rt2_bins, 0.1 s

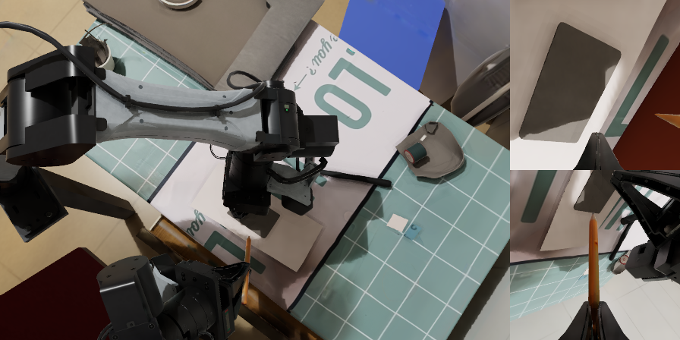R 220 -35 121, 74 3 -68, 45 73 52, 7. L 269 39 34, -44 -32 -84, -53 -66 53, 0. Camera 253 -23 822, 9 13 -99, 81 -59 0

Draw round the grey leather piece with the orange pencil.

0 131 130 128 128 128 128 255 129 128 126 129 128 127 255
